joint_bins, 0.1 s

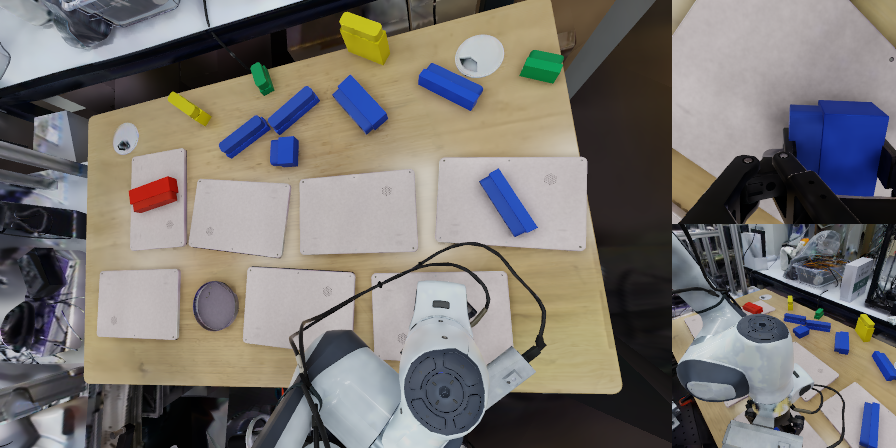R joints -35 5 4 -155 2 159 -79, 342 -210 39, -1 1 -100, -70 71 1, 55. Camera 459 -199 700, 9 28 -95, 7 -96 -28

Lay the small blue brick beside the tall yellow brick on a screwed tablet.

128 128 128 128 128 129 128 237
